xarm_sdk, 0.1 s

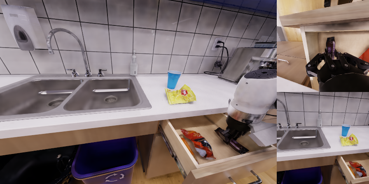R 403 -106 61, -2 -27 -96, 4 96 -27, 33. Camera 250 410 441, 86 -23 -46, -24 -97 5
arm.set_servo_cartesian([403.0, -106.1, 61.4, -164.5, -0.4, 177.4])
arm.set_gripper_position(322)

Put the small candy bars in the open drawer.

arm.set_servo_cartesian([409.2, -109.3, 53.0, -164.3, 0.1, 177.4])
arm.set_gripper_position(0)
